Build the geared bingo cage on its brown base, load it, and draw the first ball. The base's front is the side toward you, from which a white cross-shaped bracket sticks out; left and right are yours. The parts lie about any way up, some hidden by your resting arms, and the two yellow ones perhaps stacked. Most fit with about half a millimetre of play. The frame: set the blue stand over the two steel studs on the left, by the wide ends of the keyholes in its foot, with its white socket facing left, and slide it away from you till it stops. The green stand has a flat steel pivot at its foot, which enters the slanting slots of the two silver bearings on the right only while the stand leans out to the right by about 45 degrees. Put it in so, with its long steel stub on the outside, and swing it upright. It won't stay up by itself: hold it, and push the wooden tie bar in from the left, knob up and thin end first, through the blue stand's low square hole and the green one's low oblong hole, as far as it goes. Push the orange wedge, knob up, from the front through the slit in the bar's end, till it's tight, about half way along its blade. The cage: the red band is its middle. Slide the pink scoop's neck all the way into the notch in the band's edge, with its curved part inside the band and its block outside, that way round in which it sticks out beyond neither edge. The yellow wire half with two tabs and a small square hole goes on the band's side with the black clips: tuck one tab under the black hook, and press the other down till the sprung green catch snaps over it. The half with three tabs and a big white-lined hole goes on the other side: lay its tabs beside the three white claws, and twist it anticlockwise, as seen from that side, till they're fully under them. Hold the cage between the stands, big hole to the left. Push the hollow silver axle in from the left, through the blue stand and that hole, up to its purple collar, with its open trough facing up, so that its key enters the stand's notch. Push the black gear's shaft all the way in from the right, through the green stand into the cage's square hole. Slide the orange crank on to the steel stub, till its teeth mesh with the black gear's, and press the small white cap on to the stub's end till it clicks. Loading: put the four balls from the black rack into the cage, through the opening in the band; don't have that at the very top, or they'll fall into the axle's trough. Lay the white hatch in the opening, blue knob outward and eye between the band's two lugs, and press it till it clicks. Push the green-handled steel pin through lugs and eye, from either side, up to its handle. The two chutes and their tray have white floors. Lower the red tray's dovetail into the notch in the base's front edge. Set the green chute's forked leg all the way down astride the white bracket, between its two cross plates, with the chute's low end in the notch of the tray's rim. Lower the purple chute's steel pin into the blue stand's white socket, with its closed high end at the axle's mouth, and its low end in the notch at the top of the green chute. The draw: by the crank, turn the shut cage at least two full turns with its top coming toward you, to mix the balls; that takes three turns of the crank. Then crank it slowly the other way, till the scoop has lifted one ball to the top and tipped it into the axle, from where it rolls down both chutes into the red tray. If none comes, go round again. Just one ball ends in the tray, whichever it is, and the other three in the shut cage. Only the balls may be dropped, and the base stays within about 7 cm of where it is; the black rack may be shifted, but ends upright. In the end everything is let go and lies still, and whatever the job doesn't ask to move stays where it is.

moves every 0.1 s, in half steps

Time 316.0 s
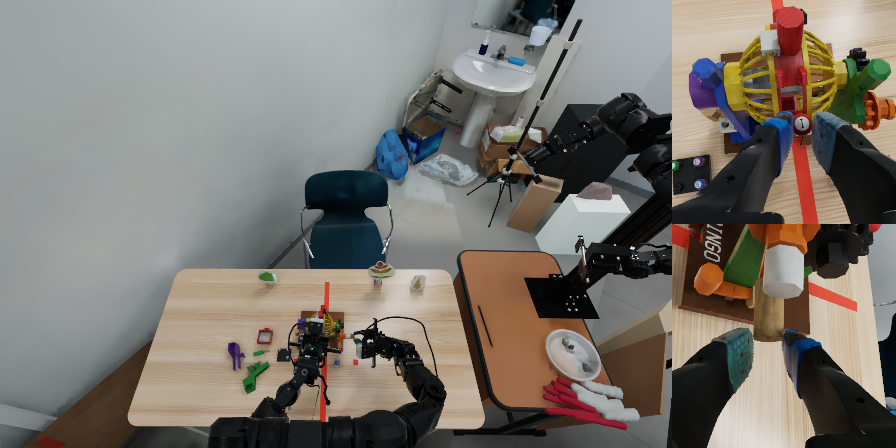C552 R505795357426549546505436577015e550735291 L477772352510565576599503485011e435756276

hold
hold
hold
hold
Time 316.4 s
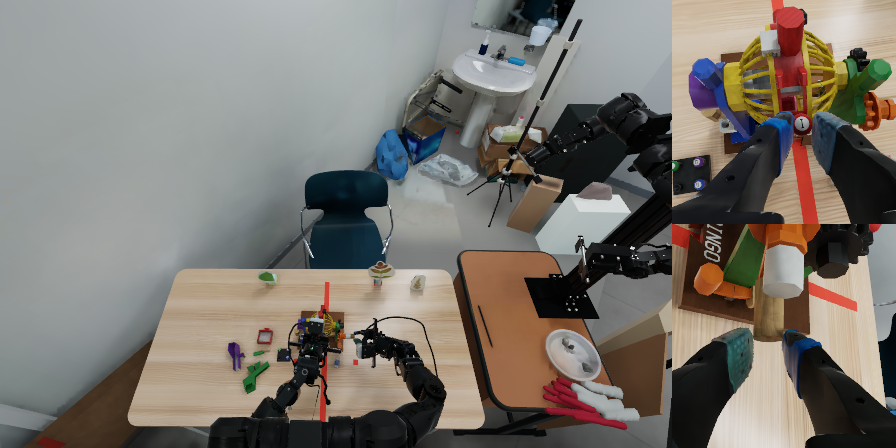C552 R505795357426549546505436577015e550735291 L477772352510565576599503485011e435756276

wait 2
L497504508501502502490
L498510513
L495512512
L495508507
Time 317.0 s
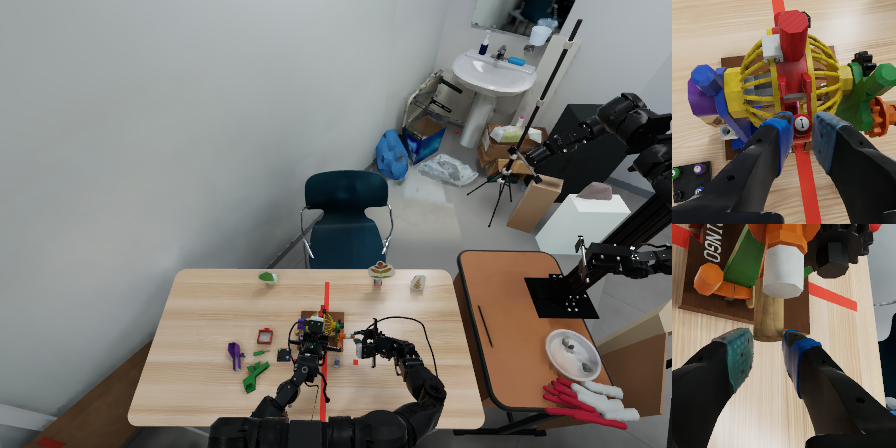C552 R505795357426549546505436577015e550735291 L477774354510564576599503484011e435756276

L497508508
L501508511
L502508508
L503504505
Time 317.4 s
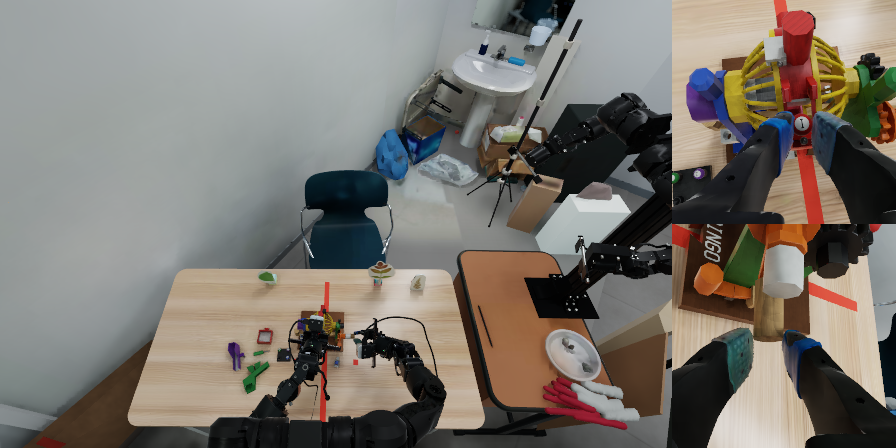C552 R505795357426549546505436577015e550735291 L477775355510564576599504484011e435756277

L502502504
L500502504
hold
hold
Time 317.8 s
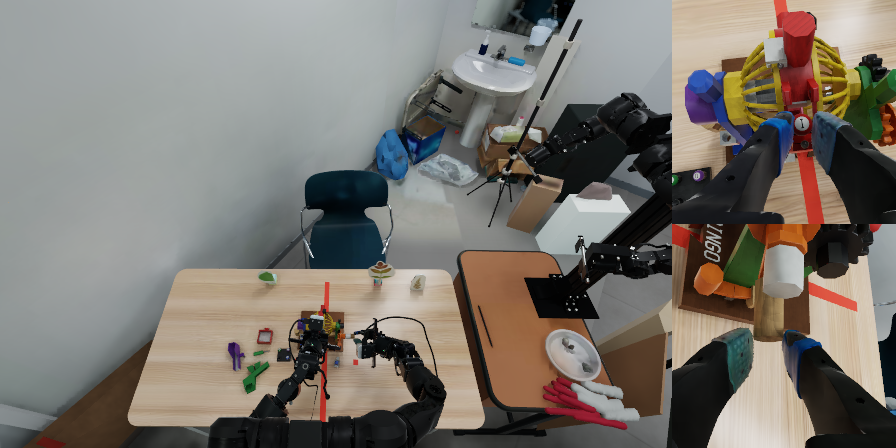C552 R505795357426549546505436577015e550735291 L477776356510564576599504484011e435756277

hold
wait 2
L500500500500502500514
L500500500500502500507
hold
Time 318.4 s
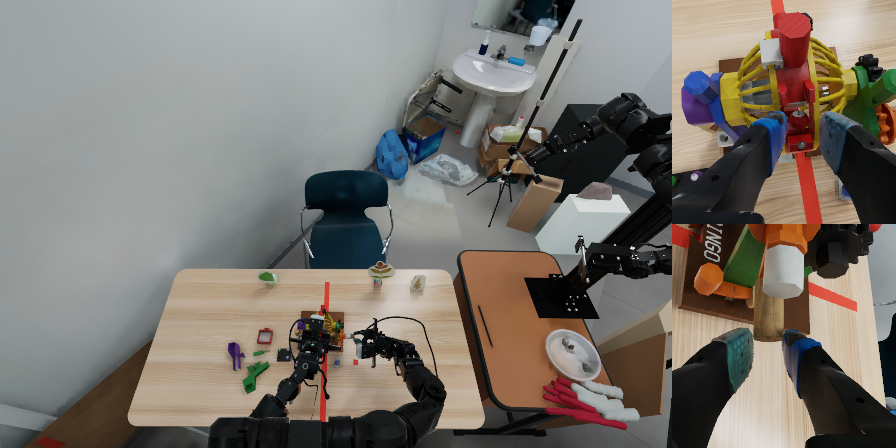C552 R505795357426549546505436577015e550735291 L477776356511564576599504483019e435756277

hold
hold
hold
hold
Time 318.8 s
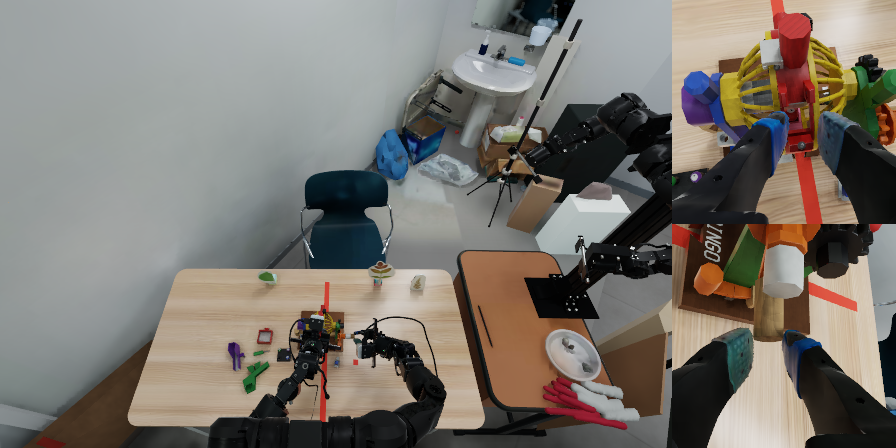C552 R505795357426549546505436577015e550735291 L477776356511564576599503483018e435756277

hold
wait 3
L495482482
L494466463
L475492461502500499505
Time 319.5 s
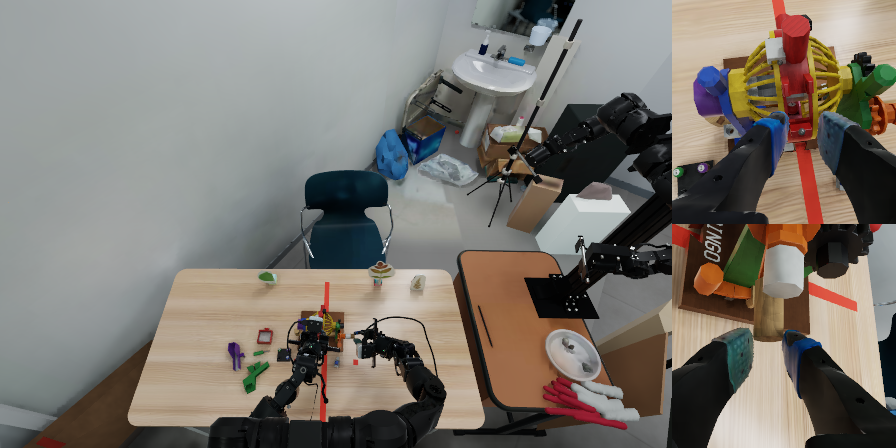C552 R505795357426549546505436577015e550735291 L476771353511563577599503483019e433756275

L461532464499500498505
L446554467
L448552471e474496437
L448550473e479494439
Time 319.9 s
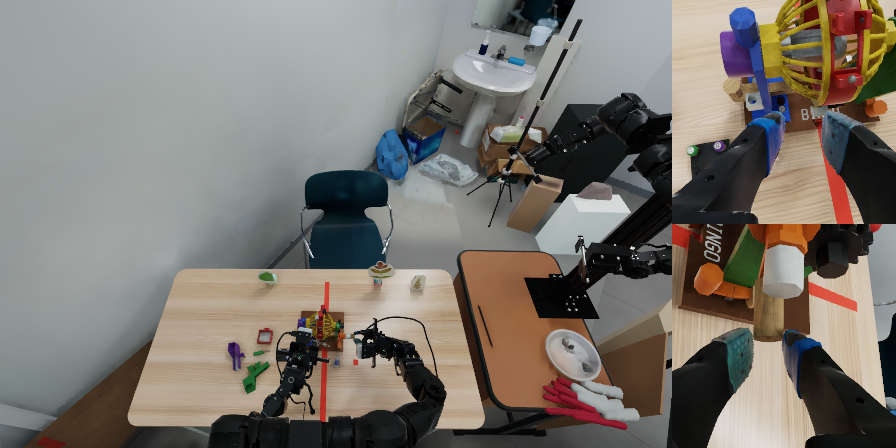C552 R505795357426549546505436577015e550735291 L467780347512563576599502483022e427756265

L448554471499498498500
L447556472
L446560470
L446560470
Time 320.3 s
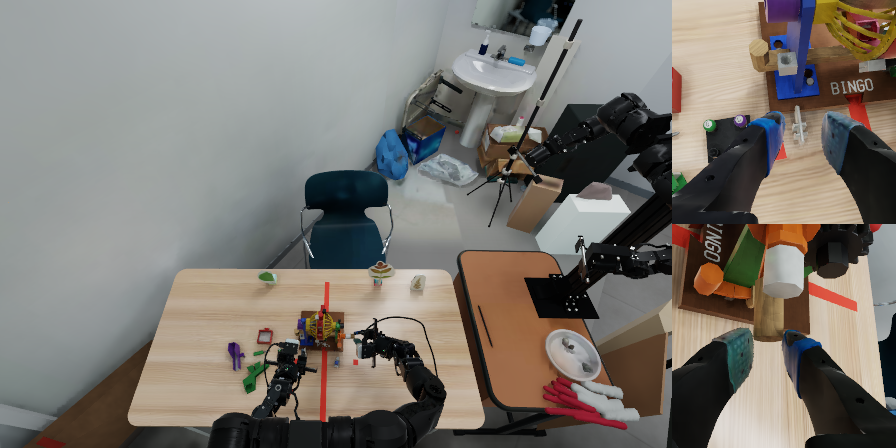C552 R505795357426549546505436577015e550735291 L457789343512562577599501484022e421754257

L447558472
L451554472
L456548476
L465538480
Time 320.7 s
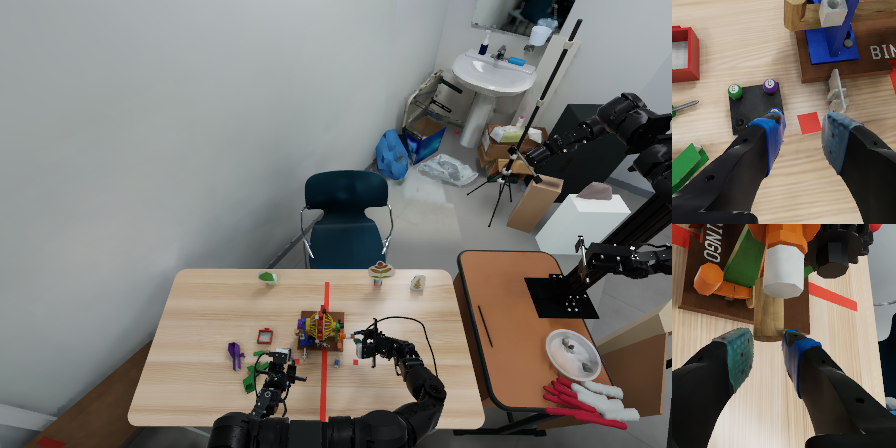C552 R505795357426549546505436577015e550735291 L449798339512562577599501484022e418751253

L477534490
L487534498
L493530499
L495522503
